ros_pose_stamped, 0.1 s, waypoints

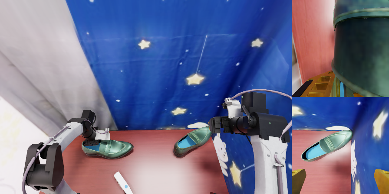R 275 -354 324, 49 -1 -87, 2 -100 3, 94. L 332 282 54, 9 -9 -99, -99 -8 -8, 6. Camera -42 -27 900, 64 1 -77, -1 -100 -3
right_pose: {position: {x: 0.2751, y: -0.3539, z: 0.3244}, orientation: {x: 0.967, y: 0.013, z: 0.253, w: 0.011}}
right_gripper: {position: 0.0940}
left_pose: {position: {x: 0.3323, y: 0.2817, z: 0.0543}, orientation: {x: 0.732, y: -0.679, z: 0.063, w: 0.002}}
left_gripper: {position: 0.0060}

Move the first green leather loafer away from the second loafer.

right_pose: {position: {x: 0.2752, y: -0.3539, z: 0.3246}, orientation: {x: 0.967, y: 0.013, z: 0.254, w: 0.011}}
left_pose: {position: {x: 0.3323, y: 0.2817, z: 0.0543}, orientation: {x: 0.735, y: -0.675, z: 0.064, w: -0.001}}
left_gripper: {position: 0.0400}
